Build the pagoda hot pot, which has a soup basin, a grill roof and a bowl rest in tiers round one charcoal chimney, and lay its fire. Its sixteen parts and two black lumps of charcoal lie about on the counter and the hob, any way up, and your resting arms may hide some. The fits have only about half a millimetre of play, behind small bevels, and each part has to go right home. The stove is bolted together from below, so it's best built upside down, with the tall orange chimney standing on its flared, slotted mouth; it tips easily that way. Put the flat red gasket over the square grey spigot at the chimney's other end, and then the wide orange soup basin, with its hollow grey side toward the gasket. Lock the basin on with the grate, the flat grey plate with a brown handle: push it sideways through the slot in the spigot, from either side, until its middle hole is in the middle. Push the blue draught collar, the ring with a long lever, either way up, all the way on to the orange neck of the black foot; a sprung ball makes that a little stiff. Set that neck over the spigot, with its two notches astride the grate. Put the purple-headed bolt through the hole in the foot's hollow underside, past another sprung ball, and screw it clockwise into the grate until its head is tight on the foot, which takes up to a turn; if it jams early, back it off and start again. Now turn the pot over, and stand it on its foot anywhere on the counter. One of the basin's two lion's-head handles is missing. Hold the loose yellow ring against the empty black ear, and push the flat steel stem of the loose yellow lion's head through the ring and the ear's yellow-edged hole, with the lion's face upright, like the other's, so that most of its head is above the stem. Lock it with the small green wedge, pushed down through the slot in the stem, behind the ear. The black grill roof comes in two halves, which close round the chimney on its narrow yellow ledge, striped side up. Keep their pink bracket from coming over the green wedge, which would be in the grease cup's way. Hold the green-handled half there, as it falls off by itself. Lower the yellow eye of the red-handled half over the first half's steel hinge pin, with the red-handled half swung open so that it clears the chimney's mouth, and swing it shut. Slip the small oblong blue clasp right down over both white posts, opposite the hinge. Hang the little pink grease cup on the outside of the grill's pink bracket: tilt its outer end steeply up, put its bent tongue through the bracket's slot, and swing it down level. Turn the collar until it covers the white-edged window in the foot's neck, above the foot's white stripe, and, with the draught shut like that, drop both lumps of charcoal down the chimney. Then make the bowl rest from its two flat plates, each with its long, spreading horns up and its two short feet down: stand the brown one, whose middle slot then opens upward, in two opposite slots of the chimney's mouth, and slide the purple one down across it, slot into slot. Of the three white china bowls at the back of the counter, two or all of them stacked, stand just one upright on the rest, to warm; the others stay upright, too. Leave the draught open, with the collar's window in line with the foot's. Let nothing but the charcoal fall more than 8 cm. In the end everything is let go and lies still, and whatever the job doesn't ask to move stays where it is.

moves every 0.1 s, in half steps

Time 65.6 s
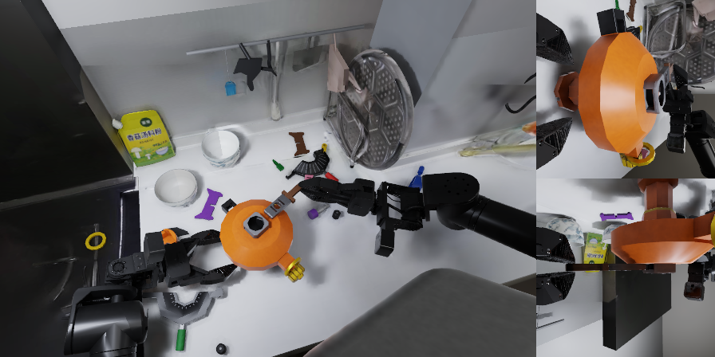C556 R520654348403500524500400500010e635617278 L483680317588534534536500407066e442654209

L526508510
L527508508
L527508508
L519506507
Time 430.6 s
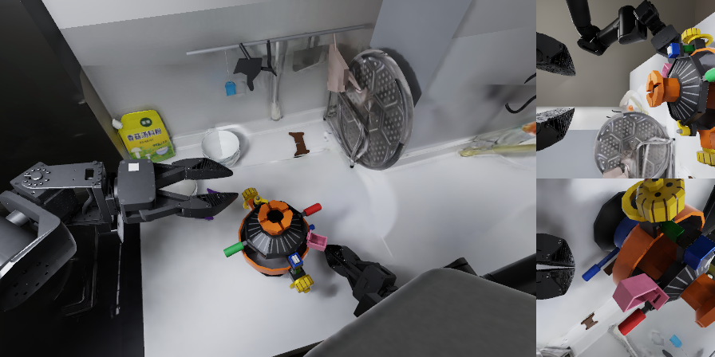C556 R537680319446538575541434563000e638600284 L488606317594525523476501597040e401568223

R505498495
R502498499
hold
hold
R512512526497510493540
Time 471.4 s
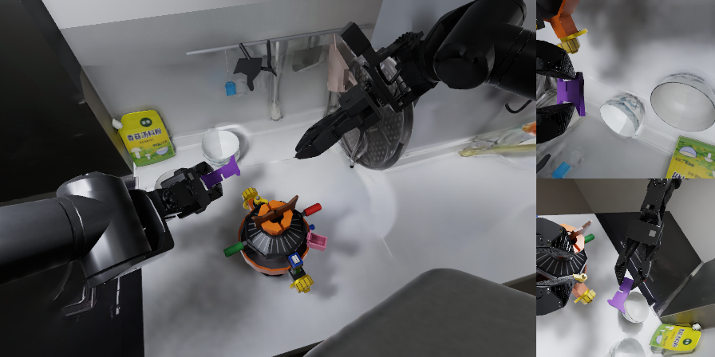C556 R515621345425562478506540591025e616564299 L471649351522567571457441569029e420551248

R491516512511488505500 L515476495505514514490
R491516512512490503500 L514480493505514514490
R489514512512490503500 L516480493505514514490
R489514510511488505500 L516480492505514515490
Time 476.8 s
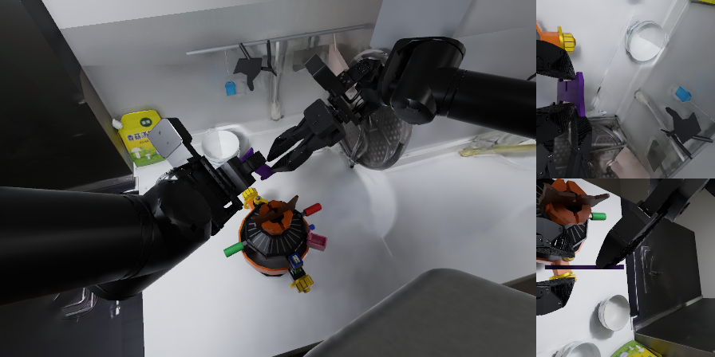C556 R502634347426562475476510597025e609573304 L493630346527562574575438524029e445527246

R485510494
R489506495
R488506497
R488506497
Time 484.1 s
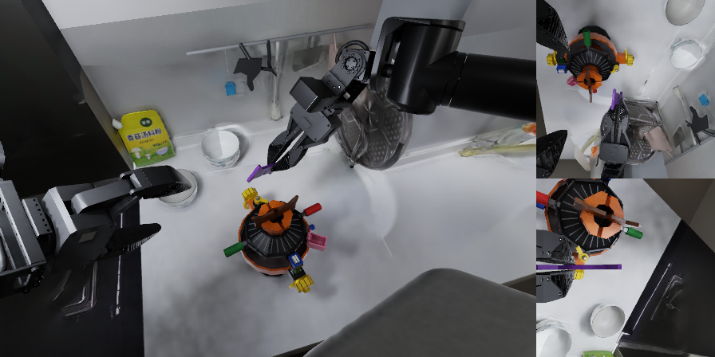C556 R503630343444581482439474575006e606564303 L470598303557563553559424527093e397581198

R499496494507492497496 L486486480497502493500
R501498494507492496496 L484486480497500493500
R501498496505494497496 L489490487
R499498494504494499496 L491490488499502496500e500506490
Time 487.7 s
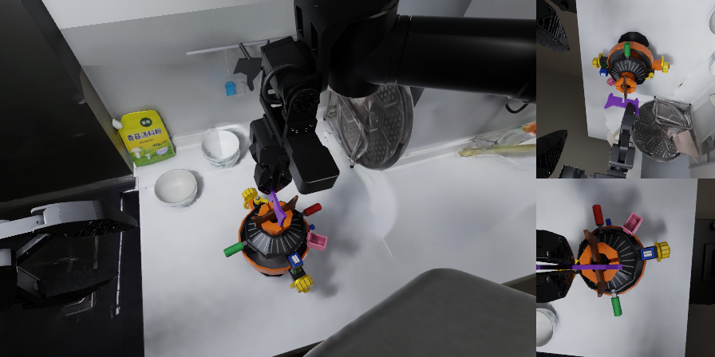C556 R503625325493600499405493469006e583551301 L460595286573558536547419534093e398592192

R500508498503486495496e484518508
R497508497501486496496
R498508500501486494496
R498510501503488495496
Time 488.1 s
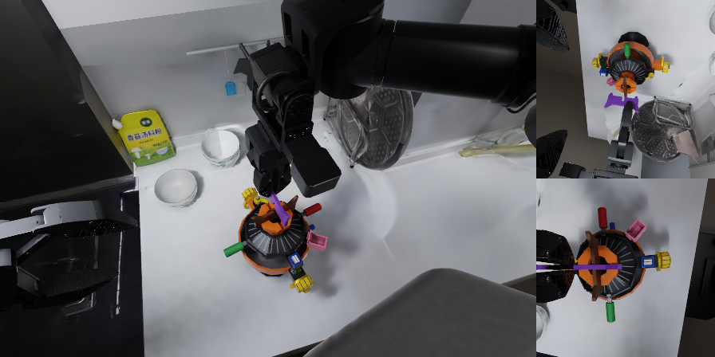C556 R503626325497600500409497459006e580554303 L460595286573558536547419534093e398592192

R498510500503486495496
R498508500501486494496
R498506500501492496496
hold
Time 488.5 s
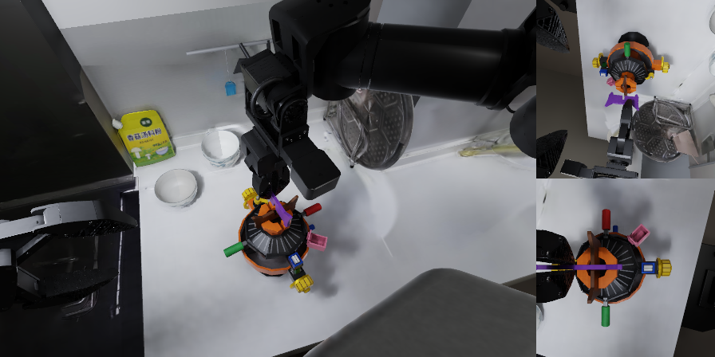C556 R502627325500600501412500453006e577555303 L460595286573558536547419534093e398592192

hold
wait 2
R500510500
R500518500
R500522500
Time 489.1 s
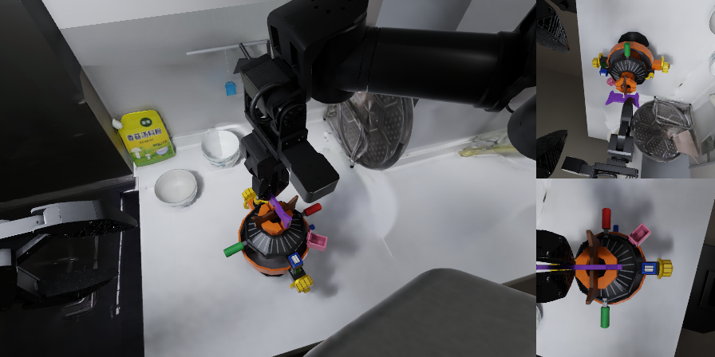C556 R502629325500600501412501452006e577555303 L460595286573558536547419534093e398592192

R500522500
R500520500
R502518500
R502516500
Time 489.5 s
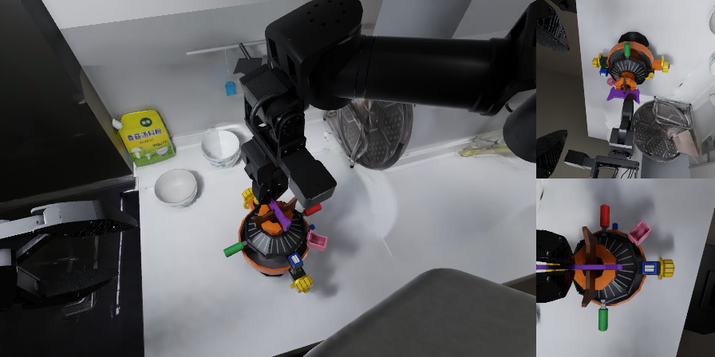C556 R502633325500600501412501452006e577557304 L460595286573558536547419534093e398592192

R502512500e506518508
R500510500e506518508
R498510500
R500510500
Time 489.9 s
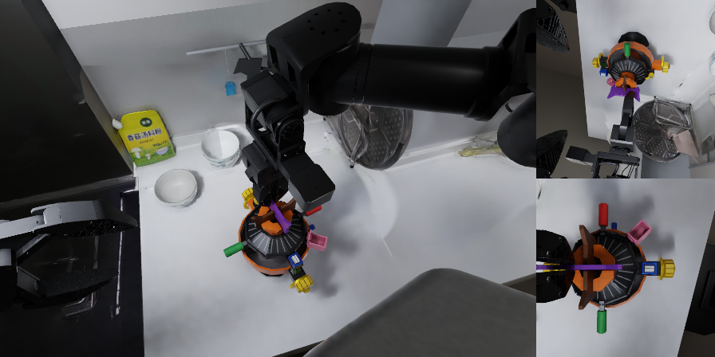C556 R502635325500600501412501452006e577559305 L460595286573558536547419534093e398592192

R500512500
R500514500
R500510500
R502512500
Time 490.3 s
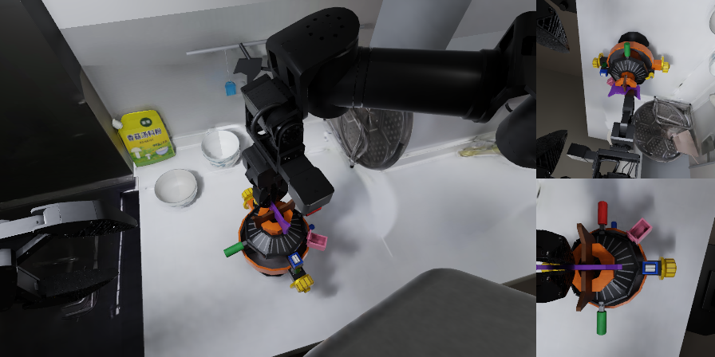C556 R502637325500600502412501452006e578560305 L460595286573558536547419534093e398592192

R502512500
R500508500
R500504500e503512505
Re505512503
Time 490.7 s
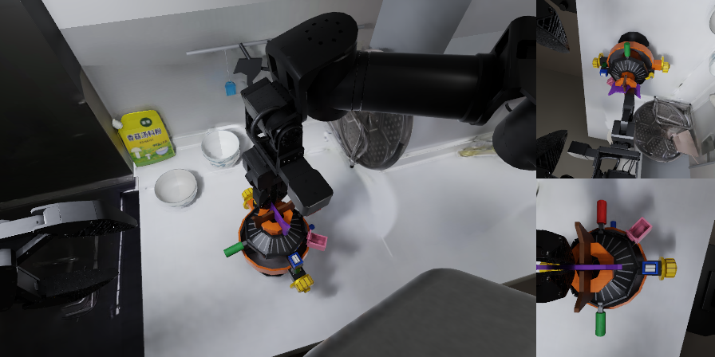C556 R502638325500600501412501452006e578562306 L460595286573558536547419534093e398592192

hold
hold
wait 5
R500500500500500500528
R500500500500500500528
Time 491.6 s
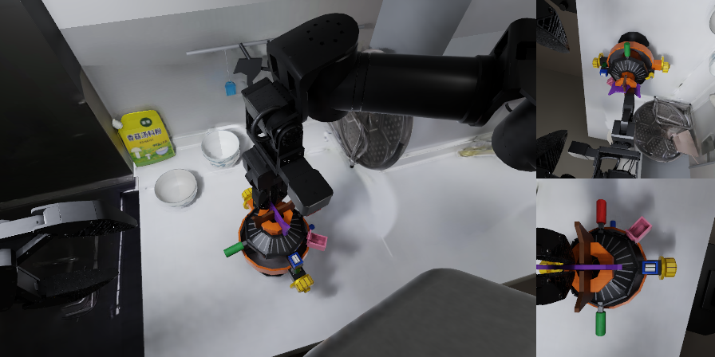C556 R502638325500600501412500452017e578562306 L460595286573558536547419534093e398592192

R502502500500500500522
R502502500500500500508
hold
hold
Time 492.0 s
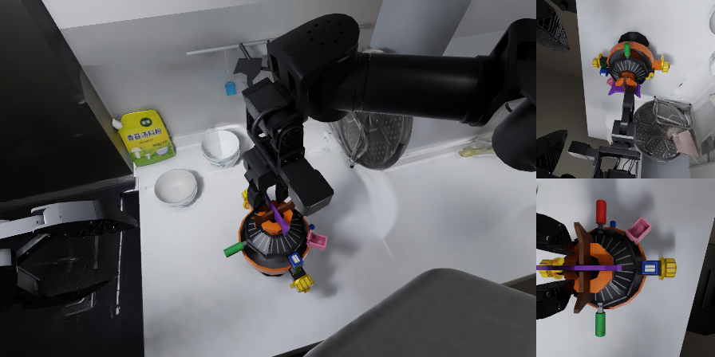C556 R502638325500600501412501452031e578562306 L460595286573558536547419534093e398592192

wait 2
R500480500
R500462500
R498432501
R498416500
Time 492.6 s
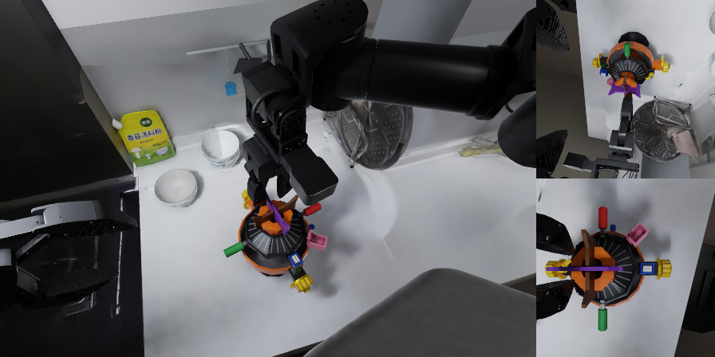C556 R503629324500600500412501453031e578559305 L460595286573558536547419534093e398592192

R496444501
R498480501
hold
hold
R496498501500502500500e498500500
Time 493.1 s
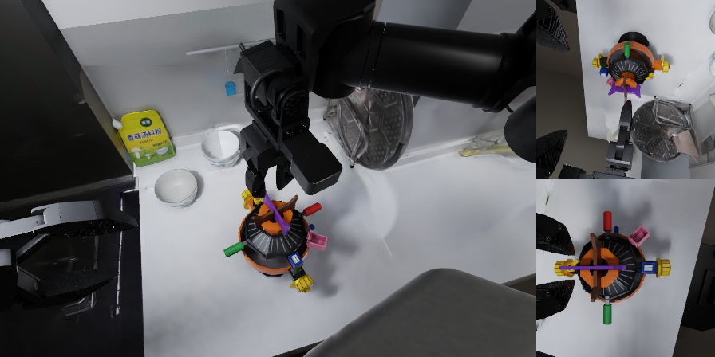C556 R502624325500600501412500453031e578557304 L460595286573558536547419534093e398592192

R483498504499508504500e497508503
R463496508495516511500e496518507
R448494512492522517500e496530509
R434492517491530522500e495538513
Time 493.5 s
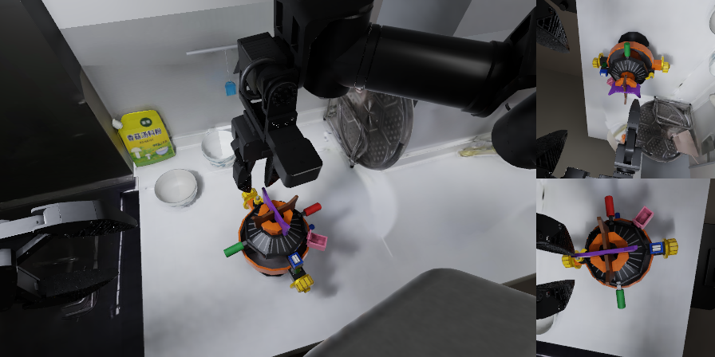C556 R494623327491600498407491466031e577561305 L460595286573558536547419534093e398592192

R429488524485538527500e497546514
R429486533481544530500e497554514
R435484548476552531500e497560514
R444486557470556530500e497564512
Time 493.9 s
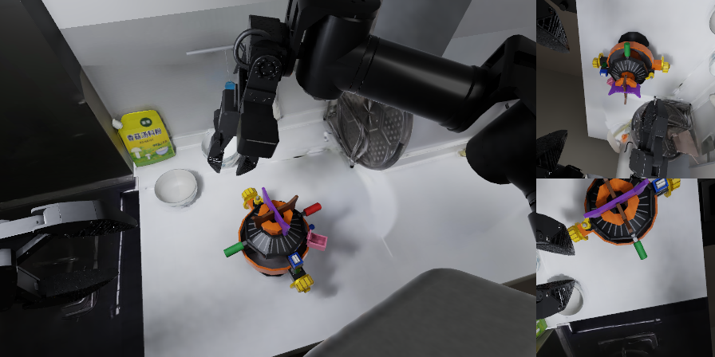C556 R480620336469595492405469502031e576572308 L460595286573558536547419534093e398592192

R457492570466560529500e498568510
R471502579463564528500e501570506
R489514584459566525500e503572503
R508528586456564522500e504570501
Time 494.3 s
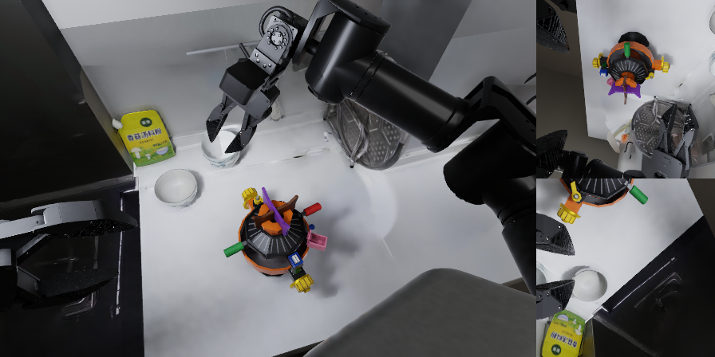C556 R476621353447584488425461554031e576586309 L460595286573558536547419534093e398592192

R525544584454564520500e505568497
R539558579454562514500e508566494
R548566569454556512500e506560493
R549570555457550508500e508552492
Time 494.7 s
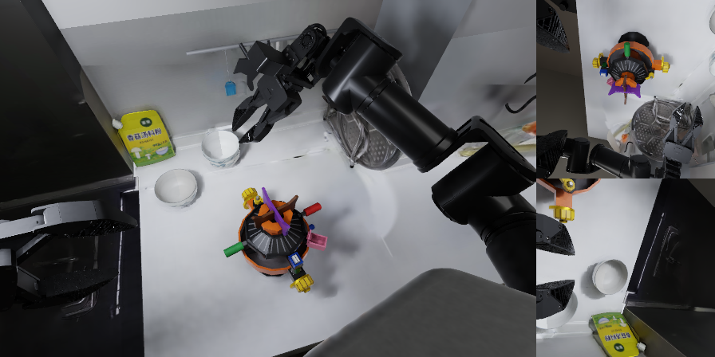C556 R485633368434574488461480590031e578598308 L460595286573558536547419534093e398592192

R548570542464544506500e508546492
R543562529470536505500e508540492
R533548518476526505500e506530493
R522530511485514503500e503516497
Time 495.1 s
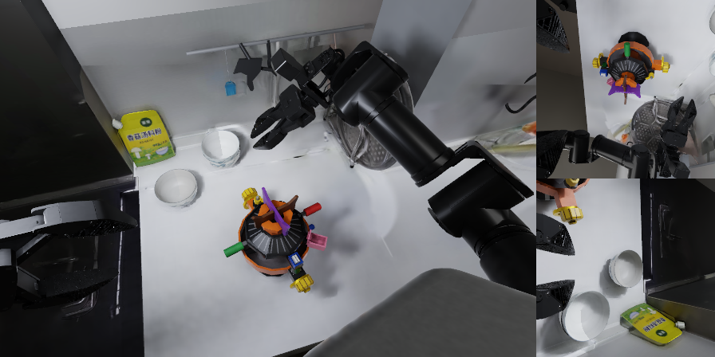C556 R493645374430570489483498598031e579605306 L460595286573558536547419534093e398592192

R509512506496506501500e500504498
hold
hold
hold
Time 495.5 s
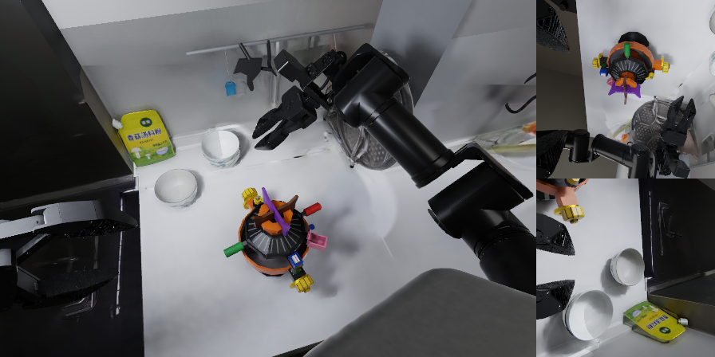C556 R493645374429570490484499599031e580606306 L460595286573558536547419534093e398591192

hold
L497504505498498501500e500496502
L487514520491494502500e498482510
L474530541481488504500e495464521
L461544561472482506500e493446537
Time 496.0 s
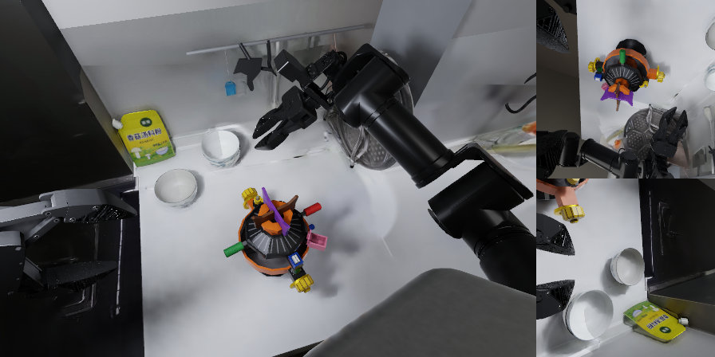C556 R493645374429570490484499599031e580606306 L456599292570562535546423545093e398586196

L452560575465478508500e495436554
L445578586462474514500e500430572
L439596593459472517500e508426588
L436608596458470523500e516432607
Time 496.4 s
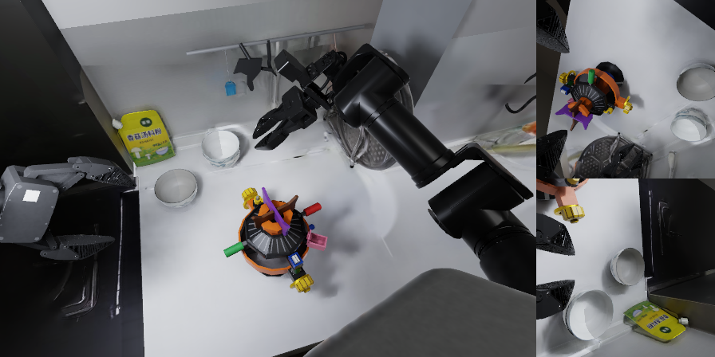C556 R493645374429570490484499599031e580606306 L444616310557577528541444572093e399573211

L436620596459470527500e529444622
L443626593462472530500e539458630
L448628590468474531500e552476636
L459626585472478532500e561494634
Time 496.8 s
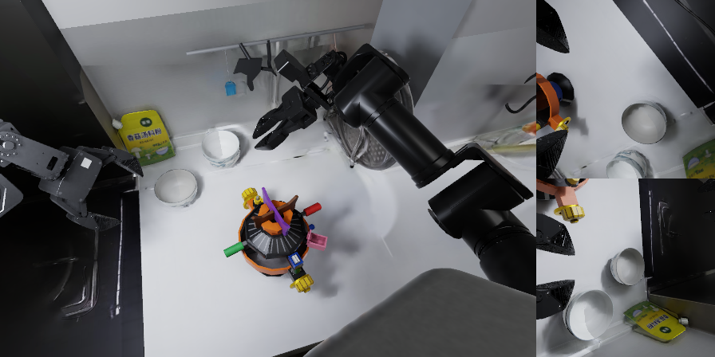C556 R493645374429570490484499599031e580606306 L433641329534593516533472590093e407565236

L471618578478482534500e569510627
L487608573484486533500e574520614
L499596566487490530500e575530600
L508580555490494524500e571534582
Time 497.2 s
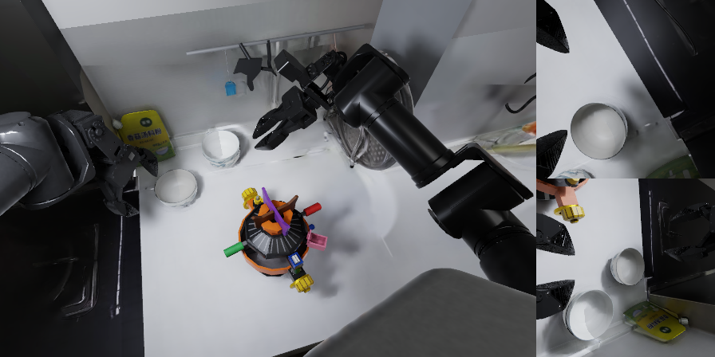C556 R493645374429570490484499599031e580606306 L430661344511599508528489595093e421569258

L514564544495496519500e560532561
L511548531499498514500e544526541
L508528518498500508500e527516525
L500510508e512508511
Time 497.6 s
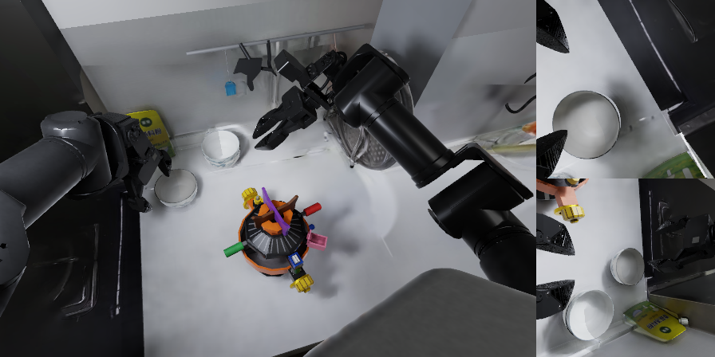C556 R493645374429570490484499599031e580606306 L433669350503600506528493596093e429573266

hold
hold
hold
hold
L500500498500500500460
